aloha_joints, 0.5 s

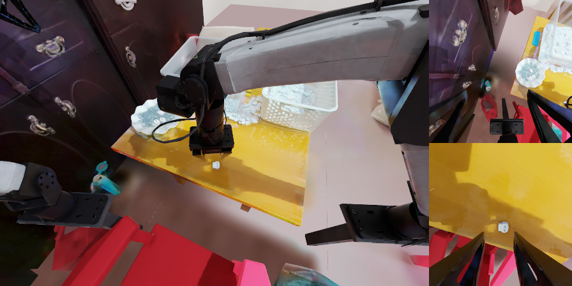R joints 71 134 114 -71 -1 65, 146 30 47, -1 0 -100, 11 -99 -1, 47. L joints 12 77 99 -83 5 11, 280 445 318, 50 2 -87, 0 -100 -2, 98. Camera -83 0 424, 59 6 -81, 5 -100 -3
[0.215, 1.345, 1.730, -1.444, 0.090, 0.188, 1.00, 1.238, 2.339, 1.998, -1.231, -0.013, 1.129, 0.48]

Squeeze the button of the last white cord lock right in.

[0.215, 1.345, 1.730, -1.444, 0.090, 0.188, 1.00, 1.248, 2.280, 1.905, -1.202, -0.016, 1.158, 0.49]
